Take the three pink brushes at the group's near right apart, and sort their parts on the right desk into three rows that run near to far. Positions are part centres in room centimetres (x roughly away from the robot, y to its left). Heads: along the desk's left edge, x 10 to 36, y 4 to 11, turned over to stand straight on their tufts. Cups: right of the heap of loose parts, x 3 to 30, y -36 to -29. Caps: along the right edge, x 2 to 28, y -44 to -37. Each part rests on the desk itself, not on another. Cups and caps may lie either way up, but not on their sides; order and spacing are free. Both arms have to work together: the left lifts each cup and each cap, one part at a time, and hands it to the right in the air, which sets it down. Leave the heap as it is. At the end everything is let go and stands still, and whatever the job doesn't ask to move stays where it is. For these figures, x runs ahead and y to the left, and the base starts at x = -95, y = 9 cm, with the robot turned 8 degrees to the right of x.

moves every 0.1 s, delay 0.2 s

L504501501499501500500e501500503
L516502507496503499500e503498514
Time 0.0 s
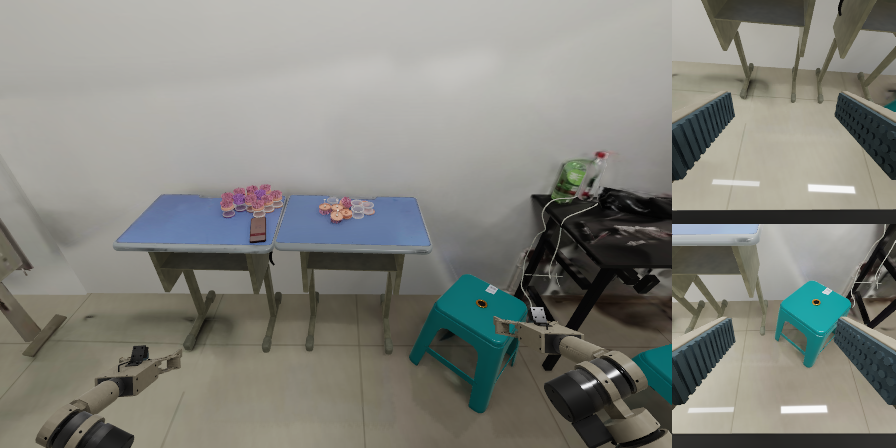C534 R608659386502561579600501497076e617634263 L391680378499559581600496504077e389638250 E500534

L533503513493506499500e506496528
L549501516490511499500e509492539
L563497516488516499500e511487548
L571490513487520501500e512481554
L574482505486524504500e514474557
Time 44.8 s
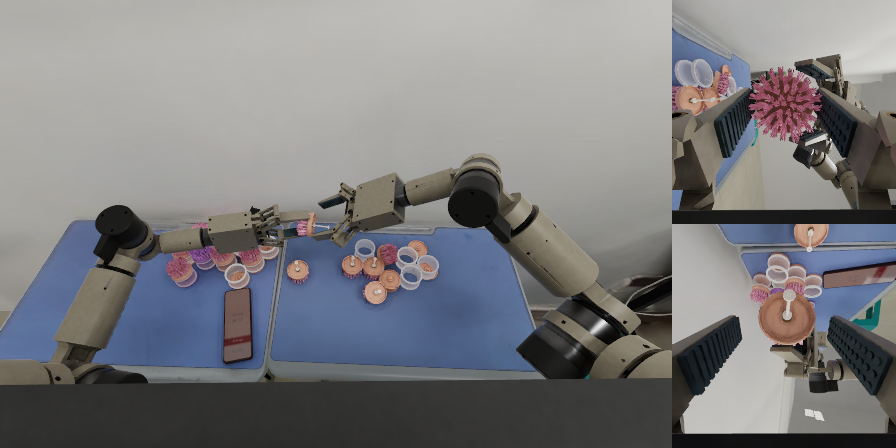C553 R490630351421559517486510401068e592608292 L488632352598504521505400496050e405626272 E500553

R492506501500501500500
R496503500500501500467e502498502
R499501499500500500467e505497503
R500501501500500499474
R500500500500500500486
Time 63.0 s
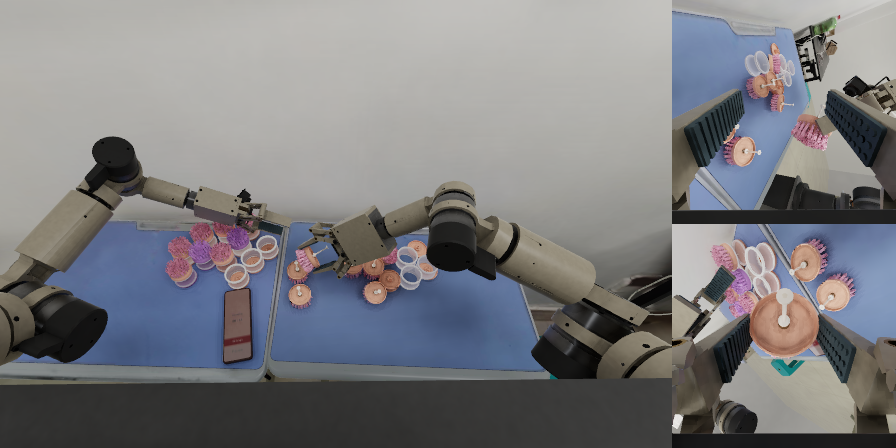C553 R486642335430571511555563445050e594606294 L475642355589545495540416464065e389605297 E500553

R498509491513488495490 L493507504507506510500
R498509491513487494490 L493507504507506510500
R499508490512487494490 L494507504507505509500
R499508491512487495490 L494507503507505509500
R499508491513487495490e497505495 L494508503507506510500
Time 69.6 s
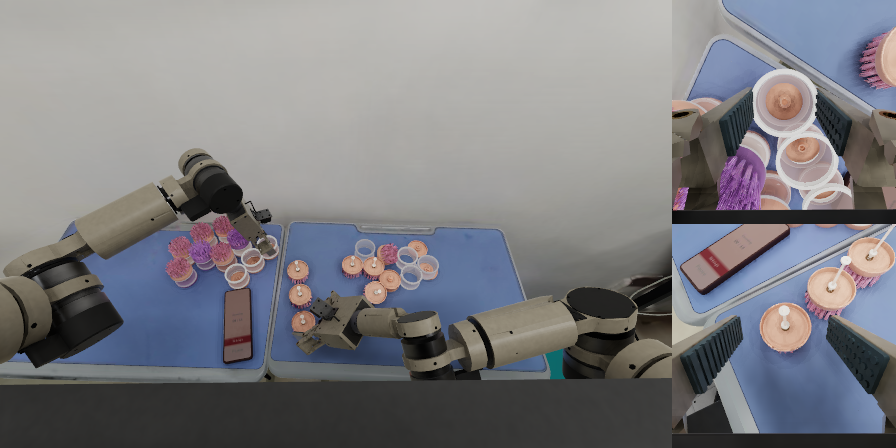C553 R485667312446579529555507583068e593608292 L458673365521597512548500413046e403598303 E500553

R503492501494506501500 L500500500500500500488
R502495501495504501500
R503494502492507501500 L500494500
R505493503488511502500e498503496 L500488500500499499490
R503494502492508502500e498505495 L500491501
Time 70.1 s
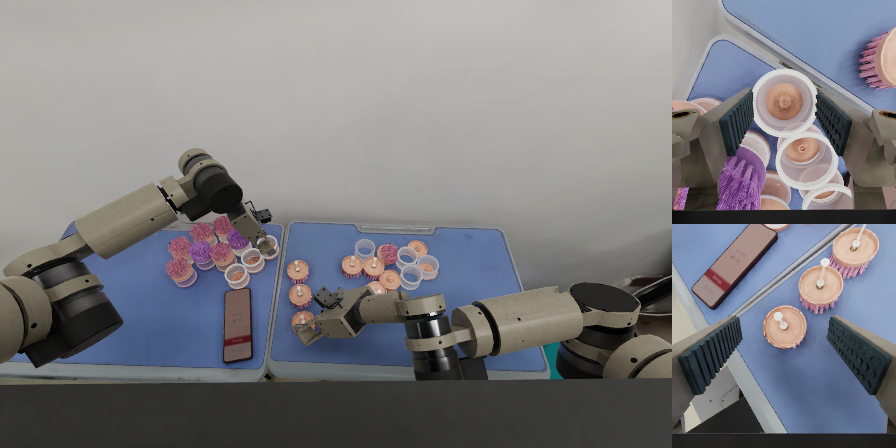C553 R486663313447581525564518575068e593607293 L458672365521597512548500412046e403598303 E500553

R503496501492507501500 L499491501
R505495502489510501500 L500487500499500499490
R503495503492508501500 L500491500
R503496503492508502500 L500491501499499500490
R505496503489511502500 L500487500
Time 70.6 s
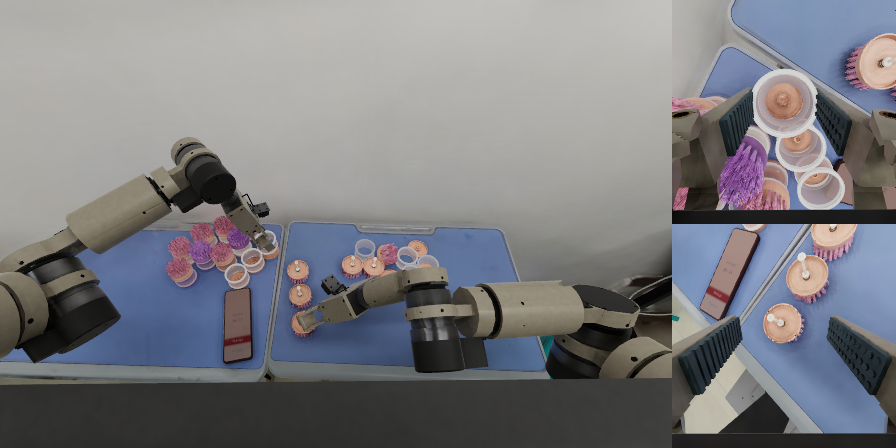C553 R489660315450584519575532558068e592607293 L458667364523597511549499413046e402596304 E500553

R503497502492507501500 L501490500
R503496502492507501500 L502491499498498497490
R505496503488511502500e498503497 L504488497496496496490
R503497503492508502500e498504497 L503492499497497498490e505497501
R503497502492507501500 L505494497495497496490
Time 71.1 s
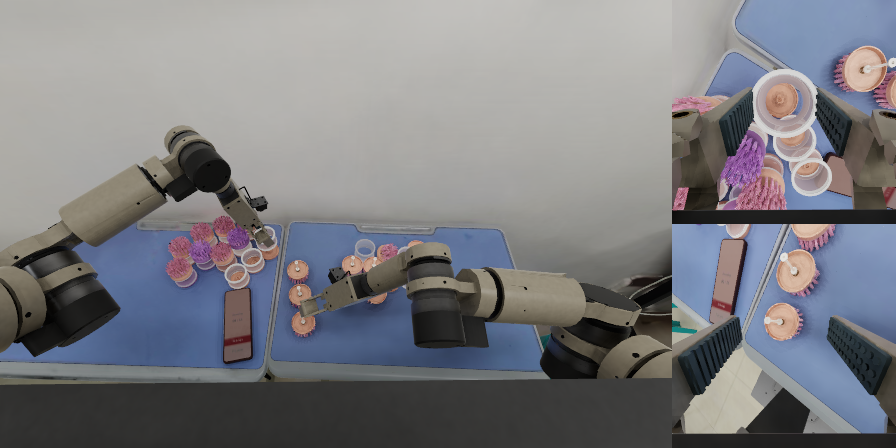C553 R491658316450586512582542539068e592607293 L458661364525597509551495414046e402594305 E500553

R505496503489510501500 L509492494492494493490
R503497503492508501500 L506494496495496496490
R503497502492508501500 L507496495494496495490
R505496503489510502500 L510496493491493493490
R503497502492507502500 L507496496494495495490
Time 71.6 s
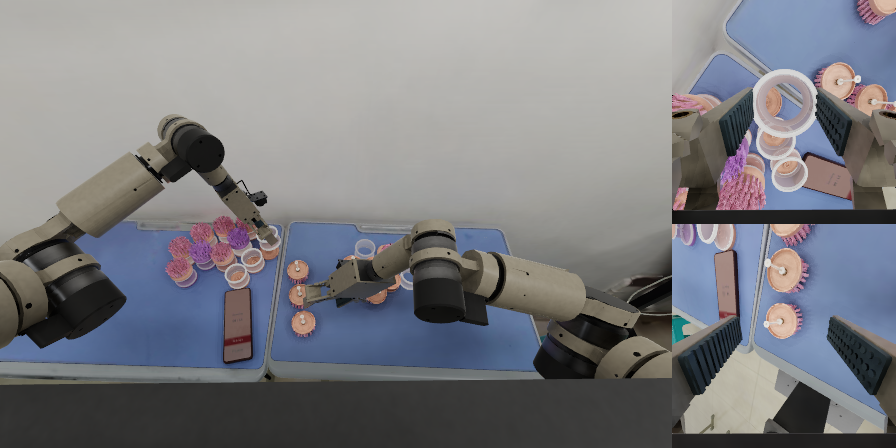C553 R493656317450586506585549518068e591607293 L461658362532595501557482420046e403592306 E500553

R503497503492508501500 L508497495494495495490
R505496503489511501500 L511497493491493493490
R503496502492507501500 L508498495494495495490
R503497502492507501500 L507498495494495495490
R505496504489511502500 L510498492491493492490
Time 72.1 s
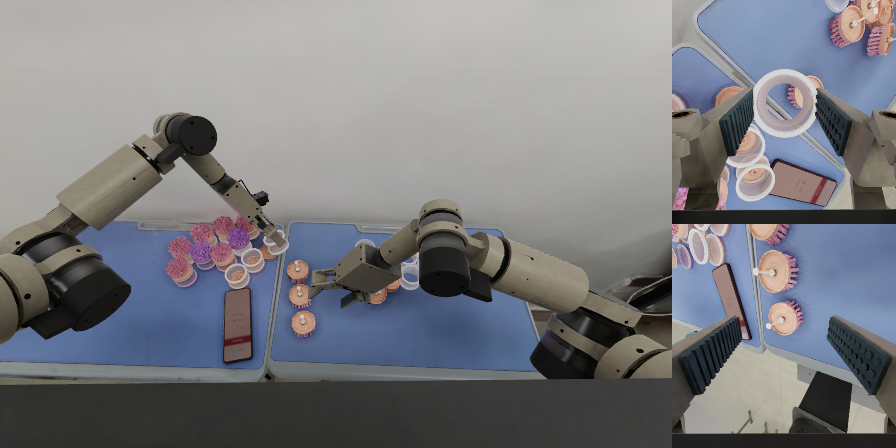C553 R495655319448585499585552495068e592607293 L466657358543590492562464430046e405590307 E500553

R503497503492508502500 L508497495493495494490
R503497502492507501500 L507498495493495495490
R505496503489510501500 L511497493491493493490
R504496503492508501500 L507498495494495495490
R503497502492508501500 L507498495494495495490
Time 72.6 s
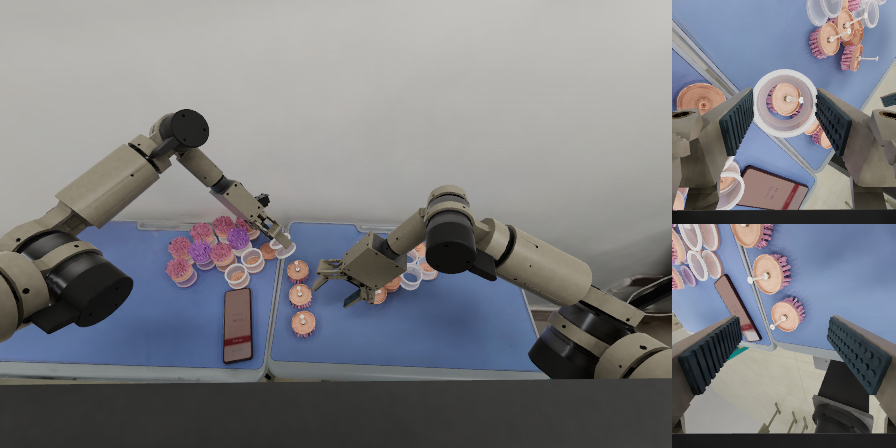C553 R497653320445583493581551472068e593607294 L471656355554583485564448443046e405590307 E500553

R504496503489510502500 L510497493491492493490
R504497503492507502500 L507498495493495495490
R504497503492508501500 L507499495493495494490e496501500
R505496503488511501500 L511496493491493492490
R503497502492507501500 L506499495494495495490
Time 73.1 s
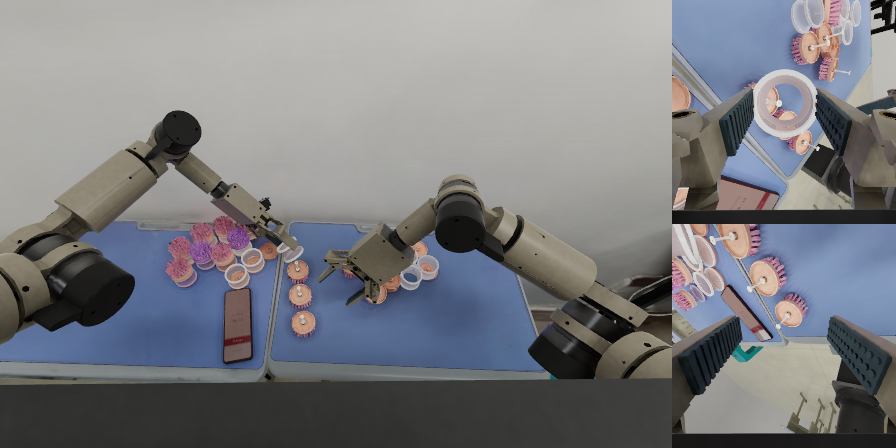C553 R499651322441580488573546449068e594607294 L476654351566572481562432460046e405592306 E500553

R503497503492507501500 L507499495494495495490
R505496503489511502500 L510498493491493493490
R503497502492508501500 L507498495493495495490
R503497502492507501500 L507498495493495495490
R505495504489510502500 L510497493491493493490
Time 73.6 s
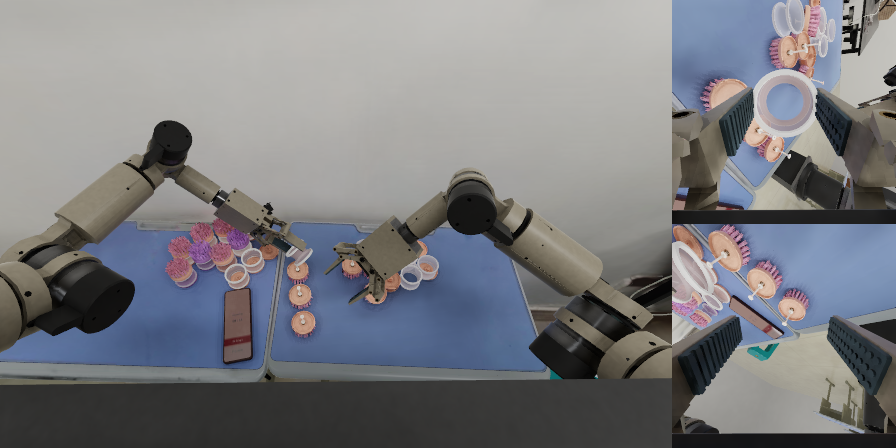C553 R501649323438576484563536431068e596607294 L480653348576562479557422476046e403596303 E500553

R504497503492508501500 L507499494493495495490
R503497502492508501500 L507499495493495495490
R504496503489510502500 L510497493491493492490
R504497503492507501500 L507499494494495494490
R504497502492508501500 L507499495493495495490
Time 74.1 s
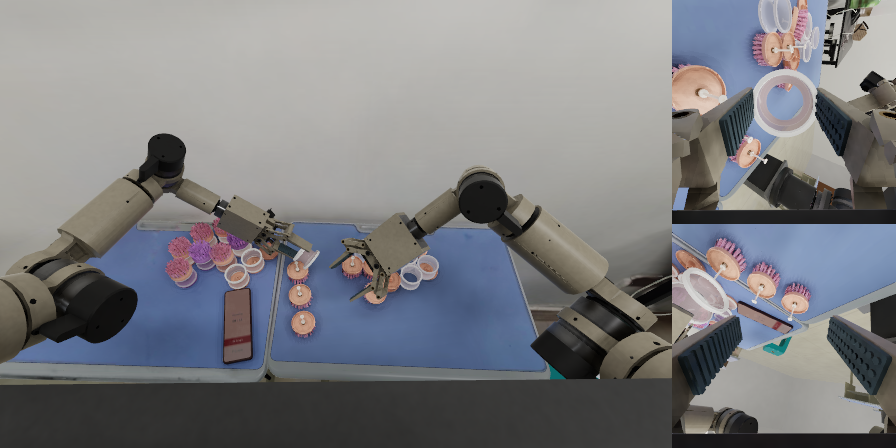C553 R503647325433572481550525417068e598608294 L485652345584550480550414492046e403600301 E500553

R504496503488511502500e501506495 L510497493490493493490
R503497502492507501500e499505496 L507498495494495495490
R503496502492507501500 L507499495494495495490
R505496504489511502500 L511498493491493493490
R504498503492508501500 L508499494493495495490
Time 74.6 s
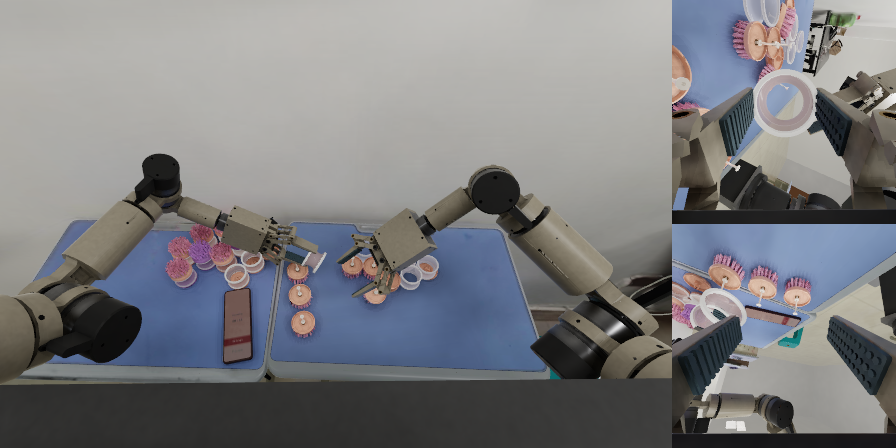C553 R505646326429567480536511408068e599610292 L489651342591538483540409509046e403608295 E500553

R503497502492507501500 L507498494493495494490e497512488
R504495503489510502500 L510497493491493492490e497517483
R504497502492507501500 L506500494493495495490
R504497502492507501500 L506499495493495495490
R504496503490510502500 L509497494492494494490
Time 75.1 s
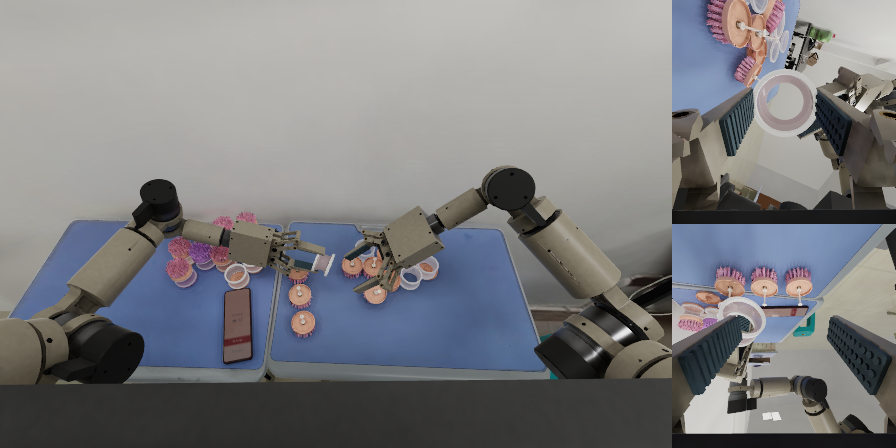C553 R507644328424562481520495402068e602612291 L494650339596525489527407526046e403616287 E500553

R504497503492508501500 L508498495494495495490
R504496503492507501500 L507498495494495495490
R504495503492507501500 L507497495493495494490
R504496503492507501500 L507498495493495495490
R502498502495505501500 L505499496495497497490
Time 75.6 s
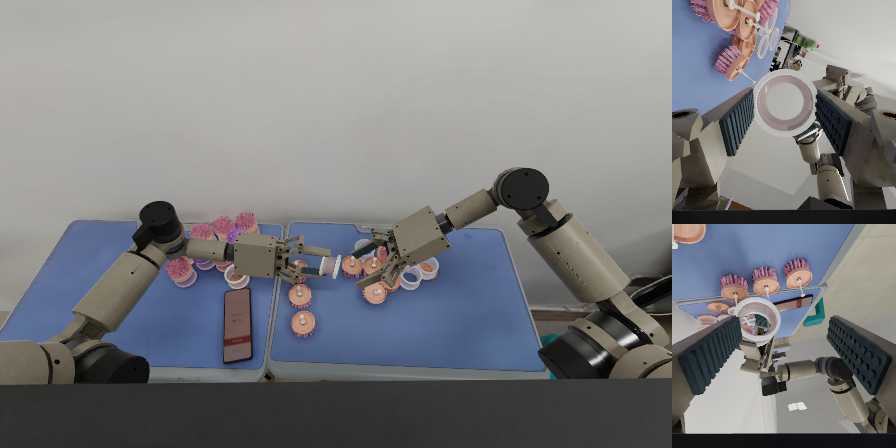C553 R509642330420558483506479402068e604614289 L498648336599514496514409539046e405622279 E500553

R504496503494506501500 L506496495494496495490e498508487
R507492504491509501500 L508492495492493493490e499512480
R506492504492508501500 L507494494492494494490
R506493504492507502500 L507493494492495494490
R507492505491508502500 L507491494491494493490
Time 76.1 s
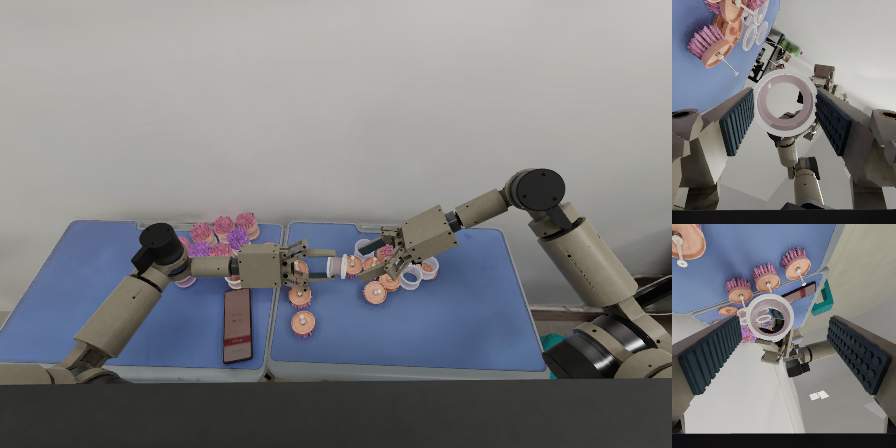C553 R512639332417554486493466406068e606615288 L501646334600504505501414551046e407627270 E500553

R506494504493506501500 L506493495493495494490
R502497502498502500500 L503497498497498498490
Le493502500
Le493501501
hold
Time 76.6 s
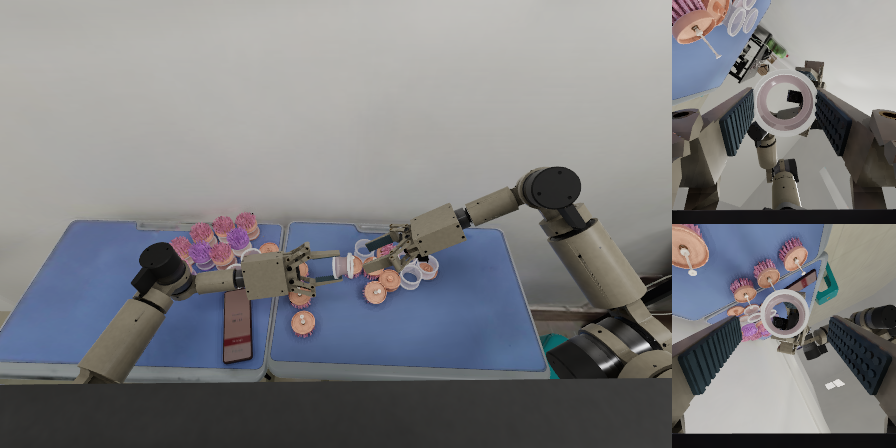C553 R514637333415551489485456411068e608616287 L504642332599496512489421560046e410630262 E500553

hold
hold
R496504499
R491507498
R489508497
R488508497
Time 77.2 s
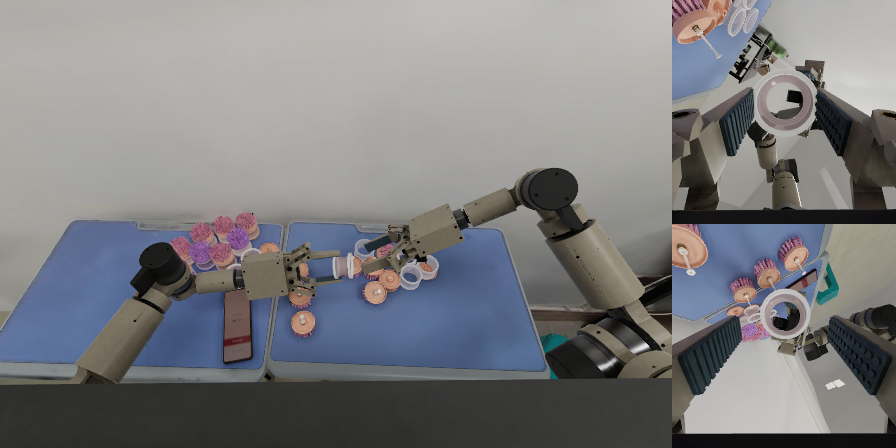C553 R513638333415551489485456411068e607616287 L504643332599497512490421560046e408630263 E500553

R488508498 Le491501502
R491506498 Le490501502
R494505498
R494505499
R496502499500500501465
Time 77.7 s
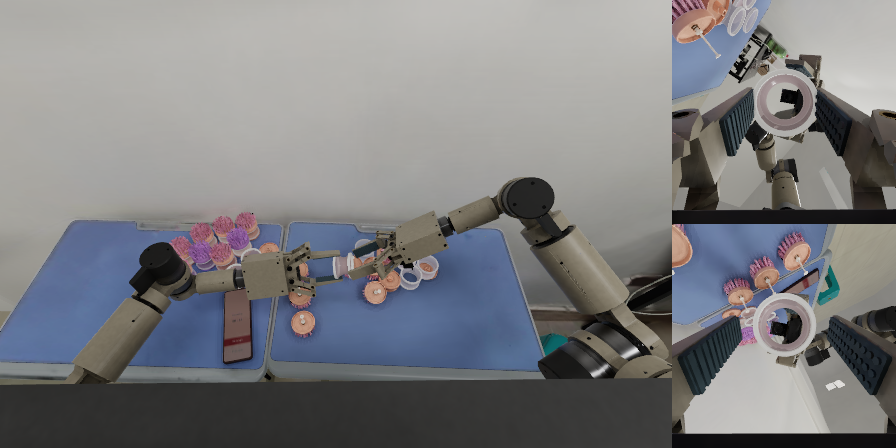C553 R508641332415551489485456411068e604617286 L504642332599496512490421560046e406631263 E500553

R499500499500500501465
R500500500500500500473
R500500500500500500487
R500500500500500500487
R500500500500500500487
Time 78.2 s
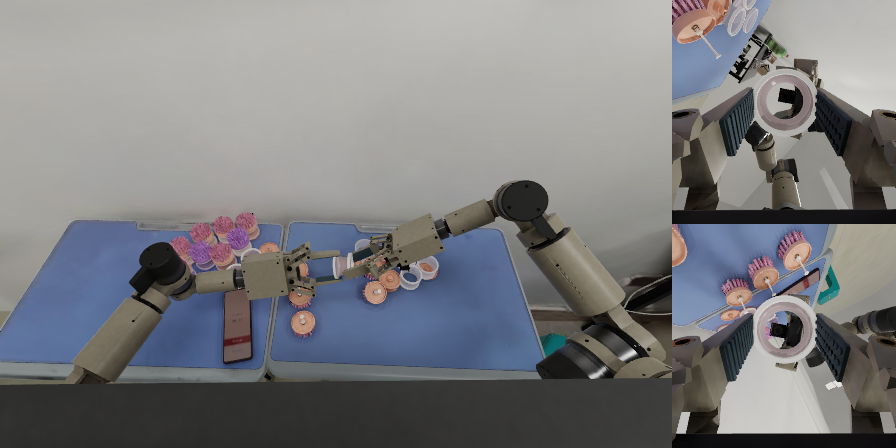C553 R506642332415551489485456411047e603618285 L504642332599496512490421560046e406631263 E500553

L500500500500500500518
L500500500500500500518
L500500500500500500515
hold
hold
hold
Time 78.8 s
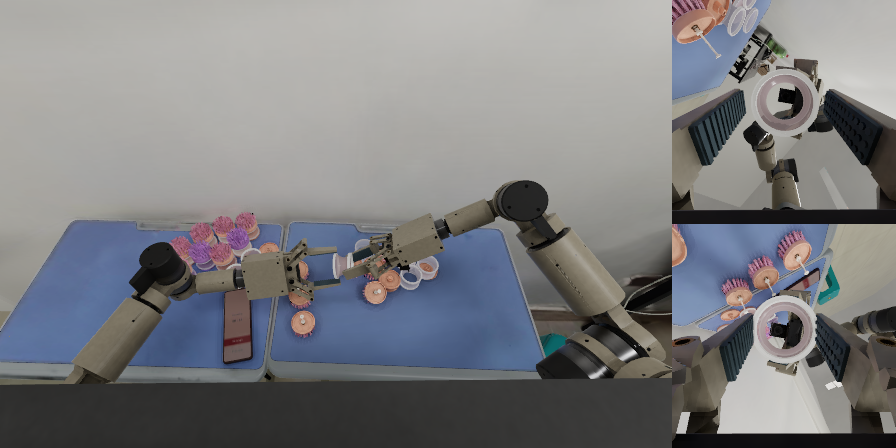C553 R506642332415551489486456411047e603617285 L504642332599496512490421560063e406631263 E500553

hold
R506498501500499499490 L495500499
R512496502501499498490 L491501499
R512496503502499498490 L490501499
R512499503503497497490 L490501500501500502500e487502500
R513501503504495496490 L490503500502501504500e485501501
R514501504504494495490 L489503500502501505500
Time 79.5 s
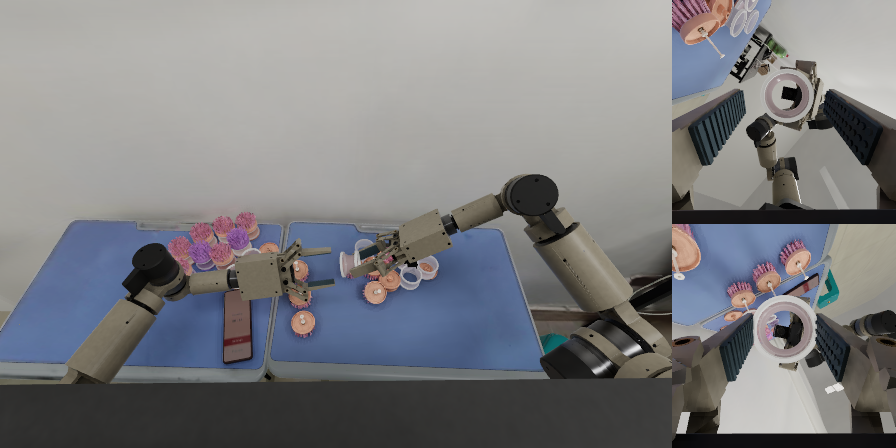C553 R511641332417554488486458410047e605616287 L501643332599497512490420559063e404631263 E500553

R513501504504494494490 L490502501502501505500
R513502504505494494490 L490503501503501506500
R513503504505494494490 L490503502503501508500
R513503504505494494490 L490504501503502508500
R513502504505494495490 L490503502504502508500
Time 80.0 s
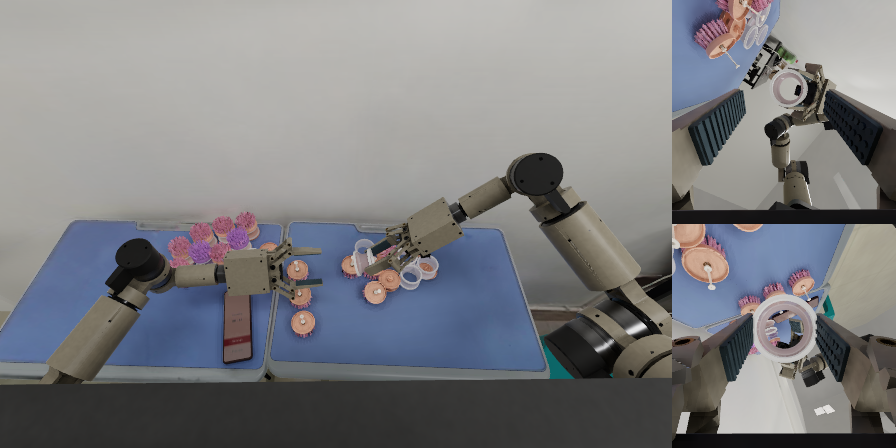C553 R518642334424563484493467406047e606611292 L495644332599507511500417556063e397631264 E500553

R514503504505494494490 L490503503504502508500
R513503503505494494490 L491504502504502508500
R513502504505493494490 L491504502503501509500
R514503504505493494490 L490503502503501509500
R513503504504494494490 L490503502504502508500
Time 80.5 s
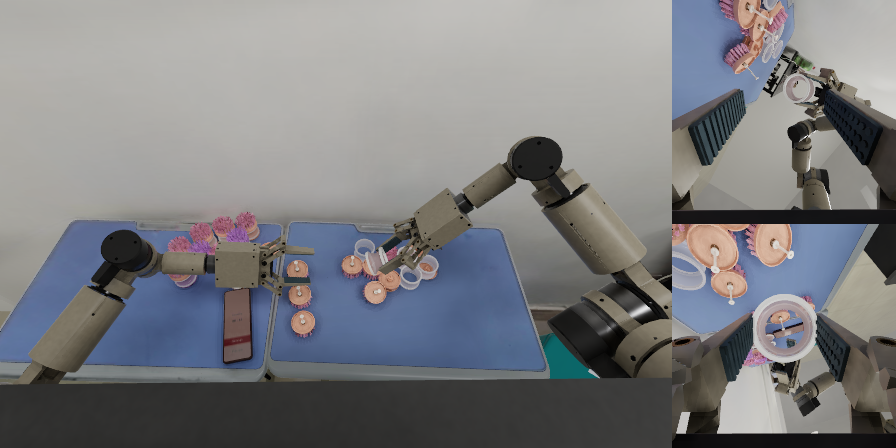C553 R525644336434573481502476403047e607606297 L490646333597522508515415550063e391630267 E500553

R513503504504494494490 L490503502504502508500
R513502504505494494490e495496503 L490503502504501508500
R513502504505494495490e495497502 L490503502503501508500
R511502503505494495490 L490504502503502509500
R513503504505494494490 L490503503504502509500
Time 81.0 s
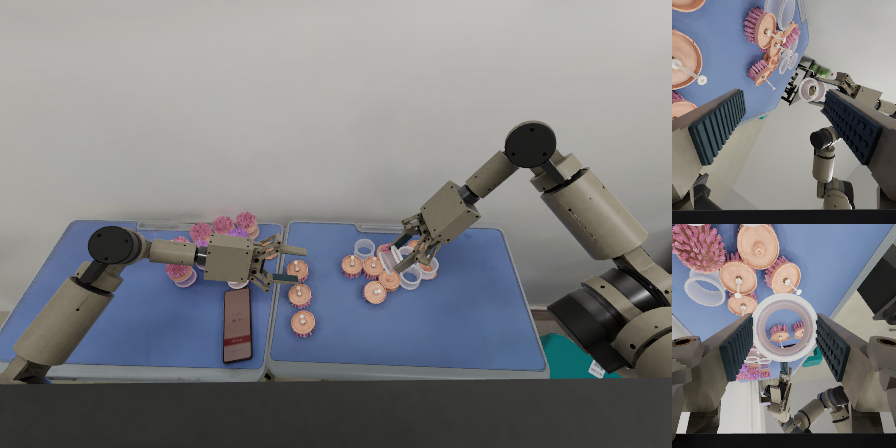C553 R532645338445581481511484402047e606601300 L484648334593537508530415544063e387628270 E500553

R513503504505493494490 L491503503504502508500
R513503504505494494490 L490503502503502508500
R514503504505494494490 L490503502503501508500
R514502504505494494490 L490503503504501508500
R513502504505494494490e494499501 L490503502504502508500
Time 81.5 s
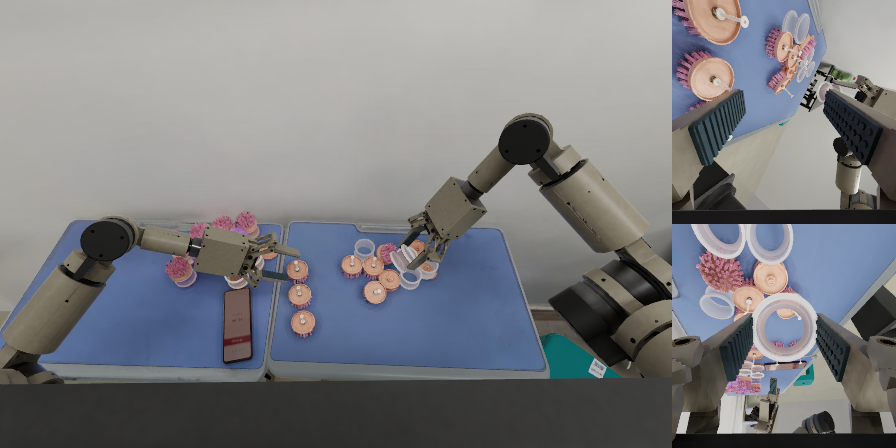C553 R539647340456588483522492403047e605598302 L479650335586551507545419537063e384625274 E500553

R513503503505493494490e493500500 L490503502504502509500
R511503503504493495490 L490503503503501509500
R513503504504494494490 L491503503503501508500
R514503504505494494490 L490503502504502508500
R513502504505494495490 L490503502504502508500
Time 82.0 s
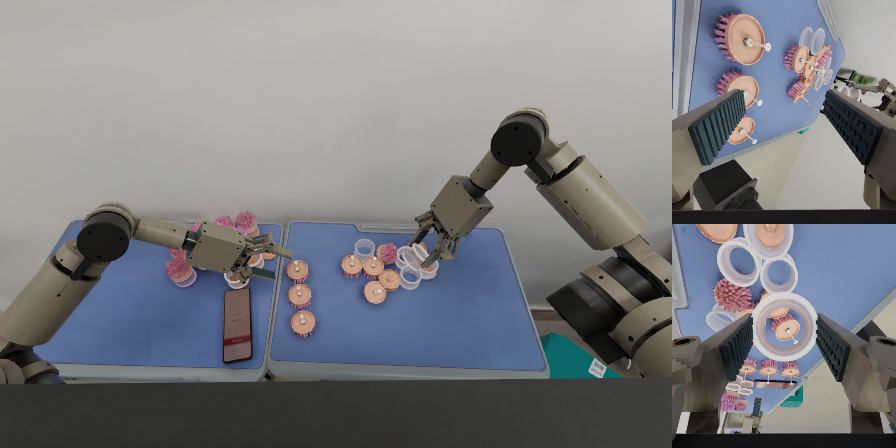C553 R546648342468594486533498406047e604597302 L473652337577564509559425530063e382623278 E500553

R513503503505494494490 L490503503503502508500
R514503503505493494490e495503498 L490503503503502509500
R513503504504493494490e495504498 L490503503504501509500
R511503503504494495490 L490503502504501508500
R513502504505494494490 L490503502503502508500
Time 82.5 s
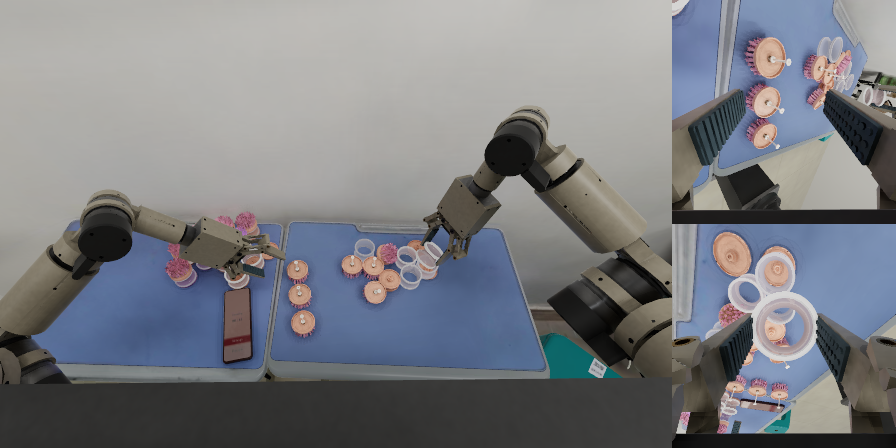C553 R554650344481598493545502411047e605598302 L467654338564576512572435522063e381620282 E500553

R513503504505494494490 L491503502503502508500
R513503503505494494490 L491503503504501508500
R514503503505494494490 L490503503504501508500
R513503504504494494490e497507496 L490503502503502508500
R513503504504493494490e496508495 L490503502503502509500
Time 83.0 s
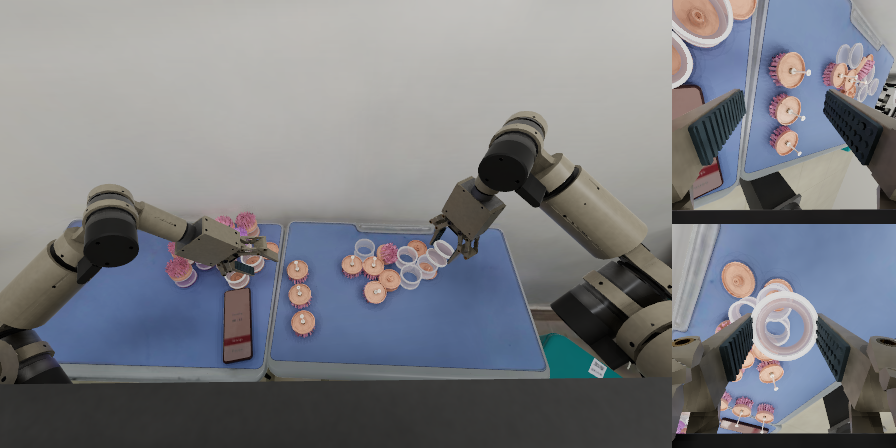C553 R560651346492600500555505416047e605598301 L462655339554583515581444517063e381617285 E500553

R512503503505493495490 L490503503504501509500
R513503503505494494490 L490502503504501508500
R513503503504494494490 L490503502503502508500
R514504504504494494490 L490503502504502508500
R513504504505494494490 L491503502504502508500
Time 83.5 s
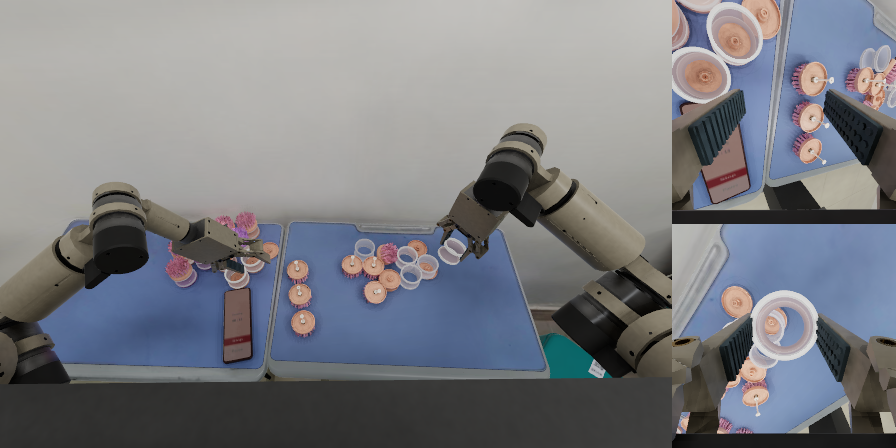C553 R567653348502600509565505424047e606601299 L456657340540590519590458511063e382615288 E500553

R512506503505494494490e502511492 L491503502503501508500e511503500
R512508502504494494490e501512491 L490503503503501509500e514505499
R510509502504494495490 L491503502503502508500
R510508503504494495490 L491502502504502508500
R508510502503495496490 L490503502504502508500
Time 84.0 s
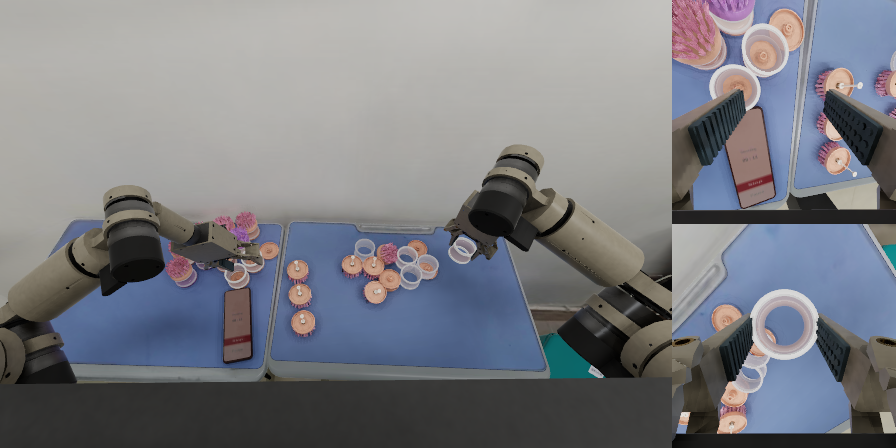C553 R574656350512598518574504433047e608605297 L451659342525594524596472506063e386615289 E500553

R506512501503496496490 L490503502503502508500e514507495
R506513501503496496490 L490503503503501509500e518510493
R506513501503496496490 L493503501503501507500
R504507500502498498490 L496502500502501504500
R501506499501498499490 L495502501502501504500e511507493
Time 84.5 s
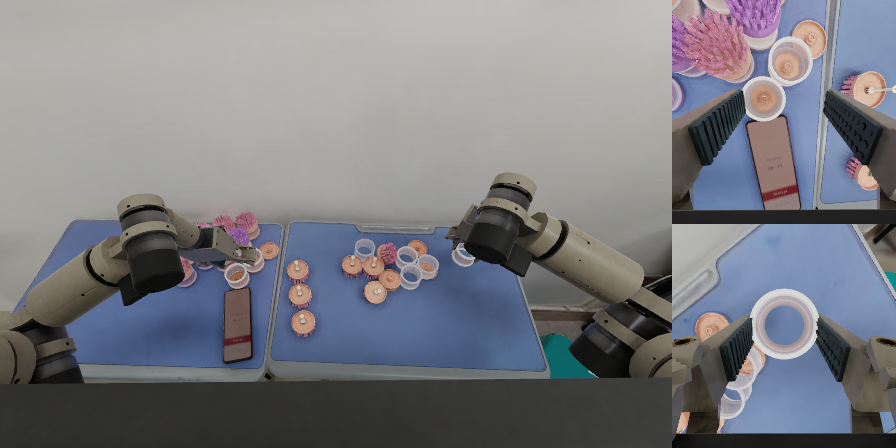C553 R578661351517595526580502440047e611609293 L445660343511595530599488501063e390616289 E500553

R501509500 L493502502502501506500e514509491
R501510500501499498490 L495503500502501505500
R501509500501498498490 L495502501502501505500
R501506500 L496502501501501504500
R501505500 Le513508490
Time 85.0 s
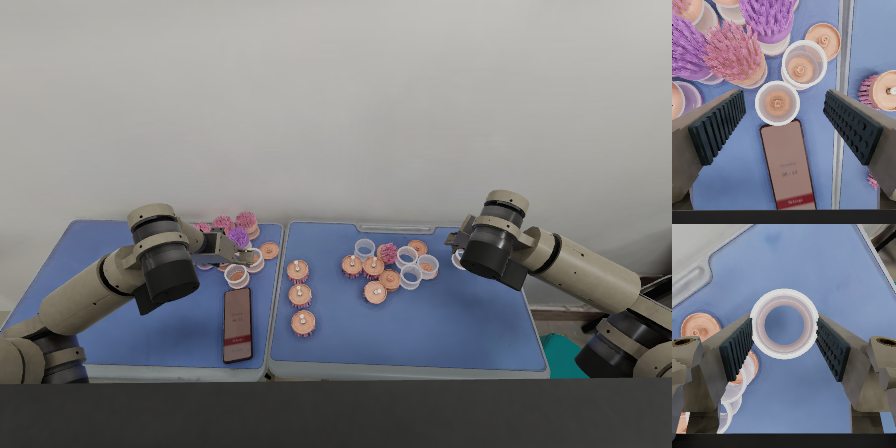C553 R578666352519594529582501442047e613611291 L442661344503594534600497499063e394619286 E500553

R501506500501499499490 Le515510488
R501506500 L501501498
R500506499
R500505500500500499490
R501505500 Le510505492
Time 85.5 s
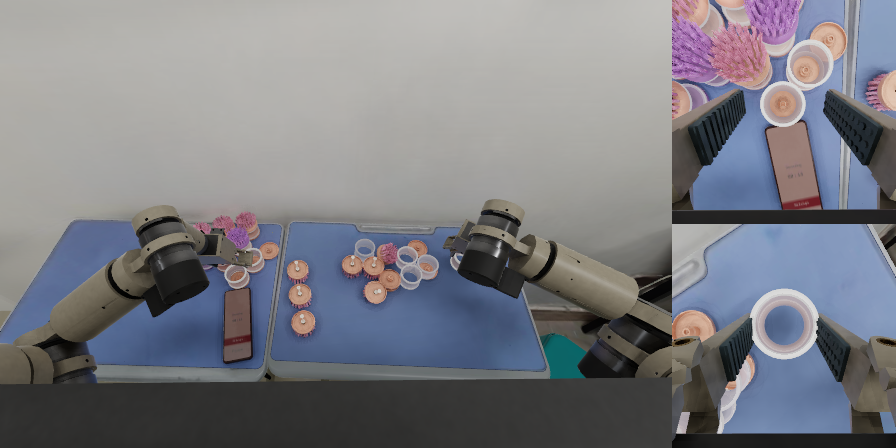C553 R578669351519593530583501444047e613612290 L441661344501594534600500498063e399621284 E500553

R500504500501499499490 Le512506491
R500504500 L502501499
R500503499
R501503500
R501503500 Le507503494
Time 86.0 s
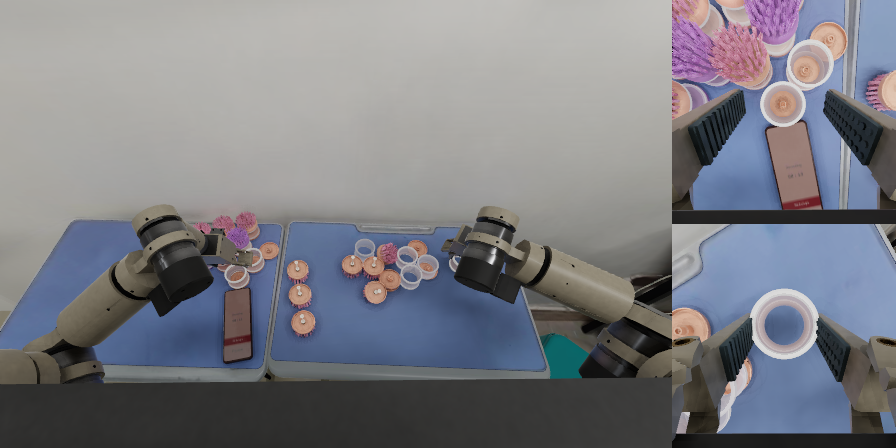C553 R579671352520593531583500445047e613613289 L441661344501594534600500498063e401622282 E500553

R500502500 Le509504493
R500502500
R500503500500499499490
R500503500
R501502500
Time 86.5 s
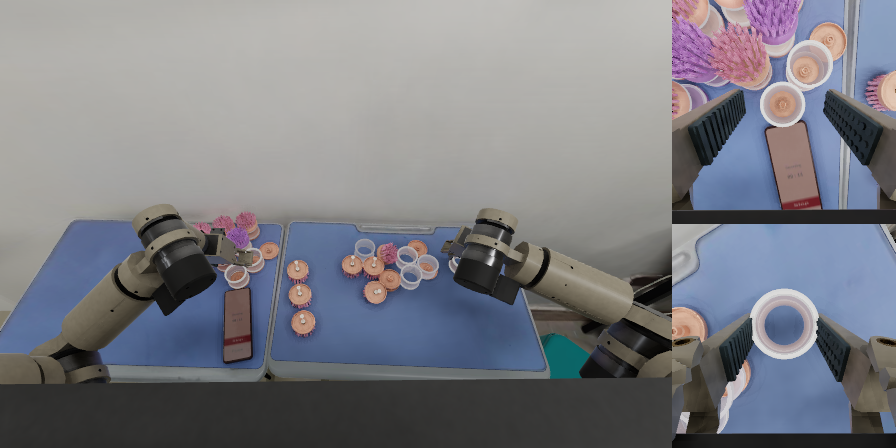C553 R579672352521593532583500445047e613613289 L441661344501594534600500498063e404623280 E500553

R501502500 Le506503495
R500503500 Le507503495
R500503500
R500502499501499499490
R500501499
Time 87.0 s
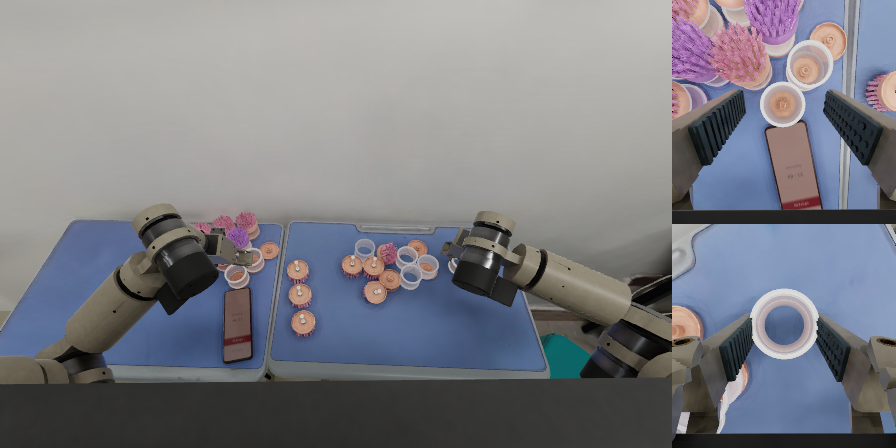C553 R579674352521593532584500445047e613613288 L441661344501594534600500498063e405623279 E500553

hold
hold
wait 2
R500500500500501500517 L499506499
R500500500500501500517 L498511498501499500500
R500500500500500500514 L498514499
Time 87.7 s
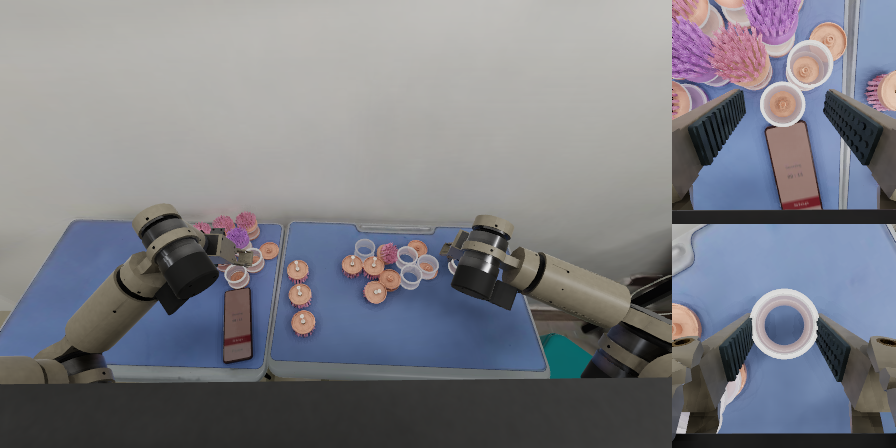C553 R579674351522592532584500446048e613614288 L441662344501594534600500498063e405624279 E500553

R501500500 L500514499
L500513499
R500495500 L499513500
R499490499499501501500 L499514500e503505491
R499488499 L500510499e505504492
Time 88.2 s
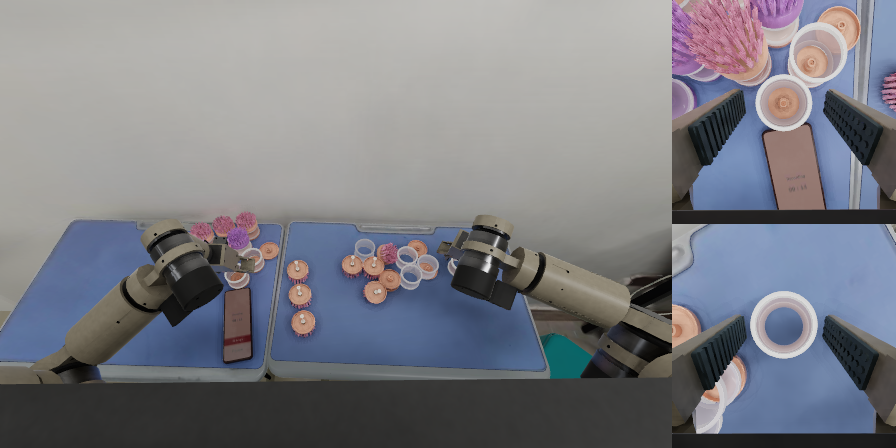C553 R579673351522592532584499445062e613613288 L441669344501594535600500499063e403626275 E500553

R499488500499501501500 L501507499
R499489500499501502507 L500504500500500500470
R499488499500501502507 L500501500500500500470
R497488498499502502505 L500500500500500500478
R494488498497503503500 L500500500500500500486
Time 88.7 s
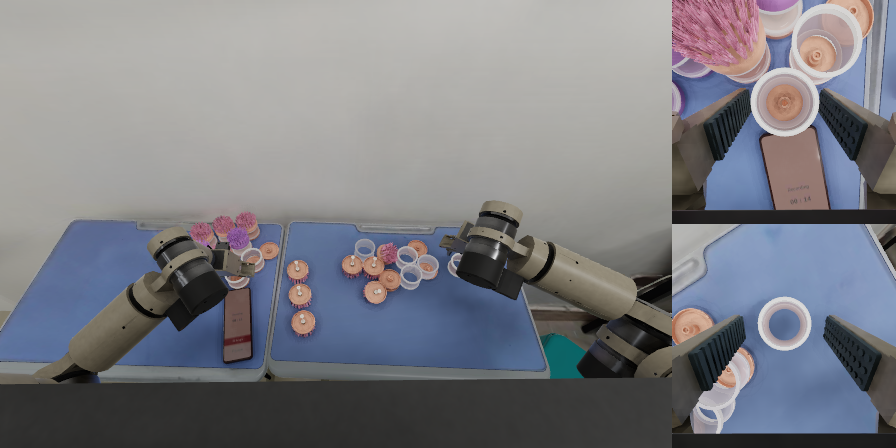C553 R578667351520593531583501444067e612611290 L441673344500594535600500499048e404628273 E500553

R493488498497504504500 L500500500500500500486
R495491499498503503500 L500500500500500500486
R494494499497503503500 L500494500
R491494497496505505500 L500488500
R489493497496506505500 L501486500499500499490
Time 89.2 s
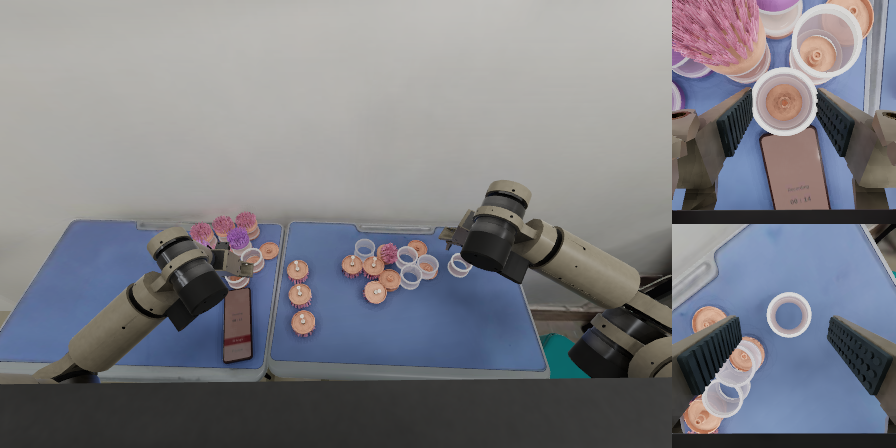C553 R576662350517595525579502439068e610609293 L440672344500594535600500499048e404627273 E500553

R490494497496506505500 L501486500
R489495497496506506500 L501486501500499498490
R489496497495506506500 L502486501
R488496497495506506500 L502486500499500498490
R489496498496506505500 L502487500
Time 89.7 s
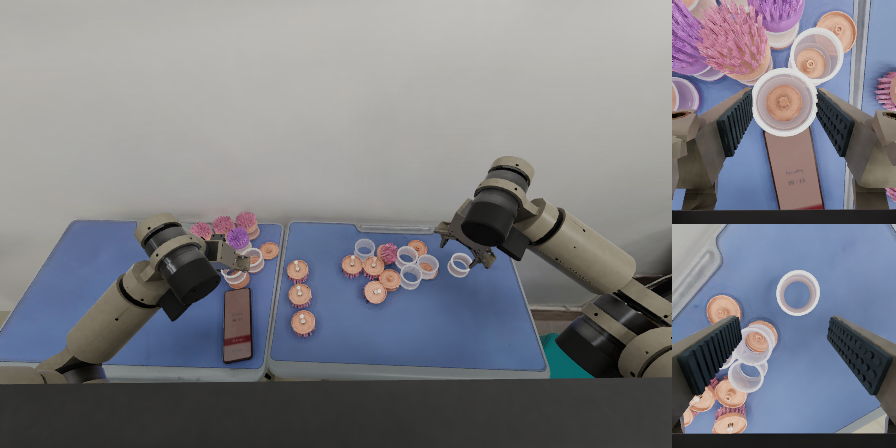C553 R570659348509598516572505430068e606607295 L440665343502594534600498500048e406626276 E500553

R489497497496506505500 L507490500498499495490
R488496497495506506500e489499501 L511491498497498491490
R488496497495506506500e488499501 L511491498497498491490
R488497496496506506500 L511492498497498492490
R489497497496506505500 L512495498497497491490
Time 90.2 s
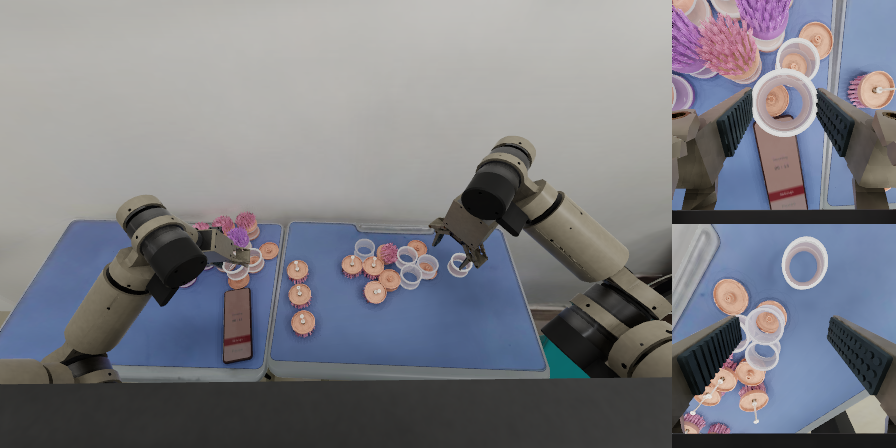C553 R564657346500600506562505422068e602605297 L444659343510595531599488502048e408624278 E500553

R488496497495506505500 L514497498497497490490
R488496497495506506500 L514497497496498491490e497499502
R489496497496506506500 L513497497496498491490e494499503
R489496497496506506500 L512497499496497490490
R488496497495505506500 L513498498496497490490
